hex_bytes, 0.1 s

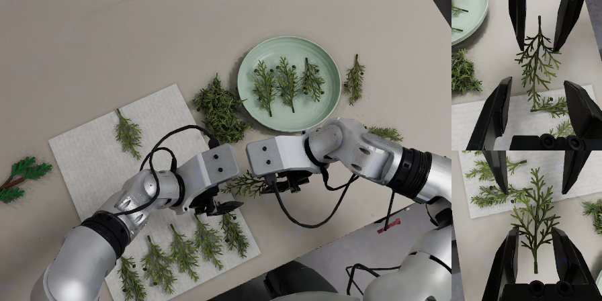R 61 835 204, -61 78 -17, -25 1 97, 31. L 14 831 192, 72 67 18, 25 0 -97, 52. Camera 926, 0 96 29, 100 0 0

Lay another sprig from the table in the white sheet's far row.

800800800800800800FFF7FB7FD82D8008008005CF
